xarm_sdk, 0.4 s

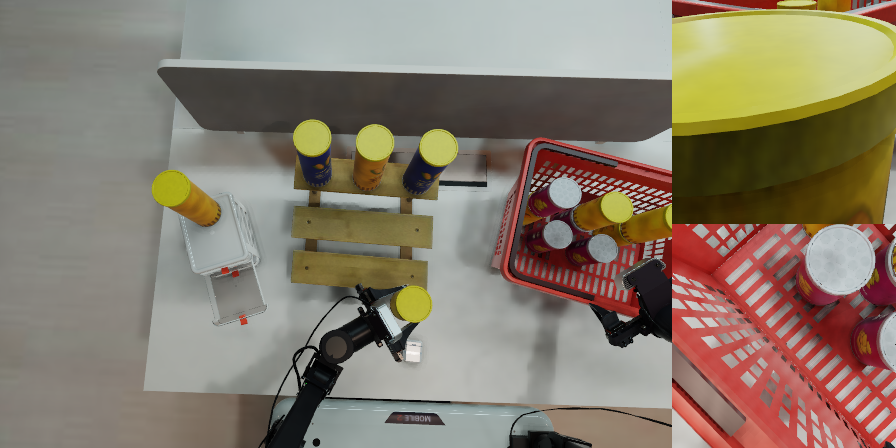R 345 -324 302, 41 18 -89, 52 -85 6, 87. L 318 46 214, 51 -86 -6, -86 -51 3, 67. Camera 315 193 1079, 19 1 -98, 4 -100 -1
right.set_servo_cartesian([345.4, -323.6, 301.6, 176.1, -26.4, 32.8])
right.set_gripper_position(844)
left.set_servo_cartesian([317.7, 45.6, 213.7, 156.4, -86.0, -35.5])
left.set_gripper_position(645)

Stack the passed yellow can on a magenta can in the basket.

right.set_servo_cartesian([282.0, -211.9, 302.7, 178.2, -26.3, 61.5])
right.set_gripper_position(850)
left.set_servo_cartesian([234.4, 30.5, 228.5, 190.2, -87.3, -85.9])
left.set_gripper_position(248)
